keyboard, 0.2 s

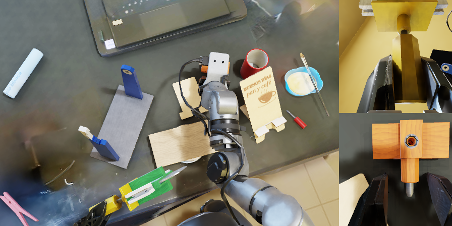R 117 967 396, 6 82 57, 99 1 -13, 42. L -118 740 56, 49 -50 72, 33 87 37, 26. Camera 979, 0 95 30, 100 0 0

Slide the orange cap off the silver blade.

R> a1 r1 s2 L> x26
